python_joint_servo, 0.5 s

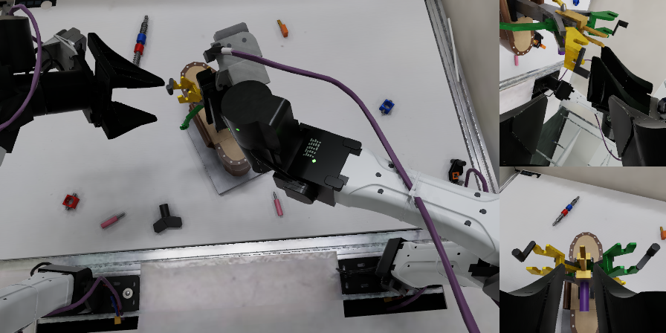R joints 58 79 65 0 34 11, 303 10 285, 90 38 -20, 38 -92 -6, 32. L joints -9 75 73 -43 47 -62, 276 113 292, 36 -80 -49, 33 -38 86, 71. Camera -30 -28 804, 33 -1 -94, -7 -100 -1
right.servo_j([1.013, 1.387, 1.135, 0.008, 0.602, 0.194])
right.gripper.move(0.032)
left.servo_j([-0.158, 1.308, 1.270, -0.756, 0.812, -1.088])
left.gripper.move(0.071)

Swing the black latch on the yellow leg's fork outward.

right.servo_j([1.046, 1.347, 1.098, -0.065, 0.639, 0.203])
right.gripper.move(0.033)
left.gripper.move(0.072)
